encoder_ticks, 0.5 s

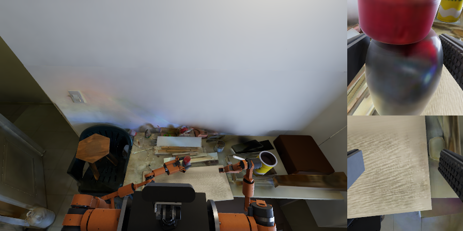R joints 121 -66 -84 -117 30 133 9, 372 -399 183, 25 1 -97, 1 -100 -1, 72. L joints -96 -86 160 -107 11 36 -18, 430 -118 209, 47 -82 -33, -87 -49 -1, 64. Camera -80 -14 1319, 66 1 -75, 3 -100 1
3429,1298,1088,720,2392,3562,2146,72,959,1071,3873,830,2175,2456,1842,64

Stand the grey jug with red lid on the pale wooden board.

3426,1296,1087,717,2392,3561,2148,72,983,1071,3906,796,2122,2430,1918,21
